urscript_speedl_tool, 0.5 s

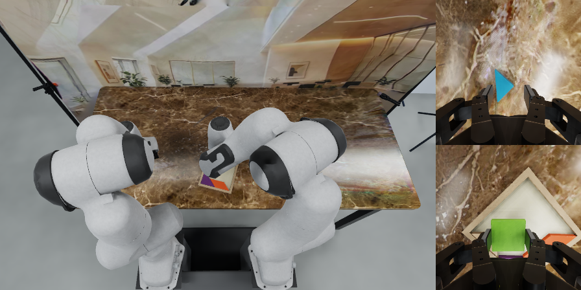R 15 1082 500, -1 100 -1, 53 0 -85, 45. L -314 1078 477, 0 100 -1, 32 -1 -95, 44. Camera 1144, 1 88 48, 100 -1 0

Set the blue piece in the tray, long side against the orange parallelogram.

speedl(in_tool([-0.039, 0.010, 0.008, 0.00, 0.00, 0.04]), a=5) # right
rq_move(241) # right
speedl(in_tool([-0.014, -0.006, 0.004, 0.00, 0.00, -0.06]), a=5) # left
rq_move(125) # left
